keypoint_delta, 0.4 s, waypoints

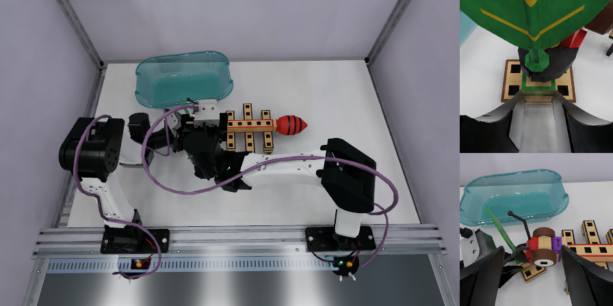R -78 636 456, -9 6 99, 99 6 8, 63. L -143 832 521, 83 26 50, 52 0 -86, 31. Camera 872, -1 88 48, 100 1 0

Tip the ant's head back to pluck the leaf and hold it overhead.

R494540476518460508518508497 L499502497493502513507502489
